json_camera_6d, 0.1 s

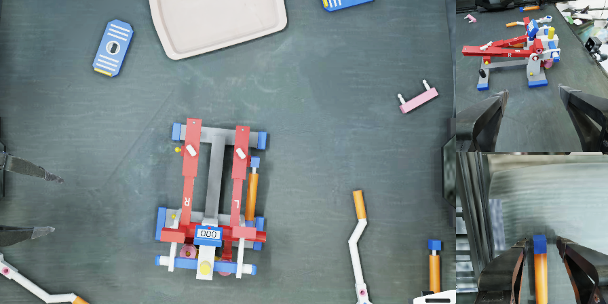R 350 262 853, -2 28 96, -100 -3 -2, 31. L -239 70 680, 90 18 39, -18 98 -5, 58. Camera 871, 2 -3 -100
{"right": {"position": [0.350, 0.262, 0.853], "rotation": [-0.020, 0.959, -0.284, -1.000, -0.025, -0.016], "gripper": 0.031}, "left": {"position": [-0.239, 0.070, 0.680], "rotation": [0.395, 0.028, -0.918, -0.180, 0.983, -0.047], "gripper": 0.058}}

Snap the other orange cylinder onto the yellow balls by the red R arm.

{"right": {"position": [0.351, 0.260, 0.856], "rotation": [-0.010, 0.959, -0.283, -1.000, -0.016, -0.019], "gripper": 0.030}, "left": {"position": [-0.239, 0.070, 0.680], "rotation": [0.395, 0.027, -0.918, -0.180, 0.982, -0.049], "gripper": 0.059}}
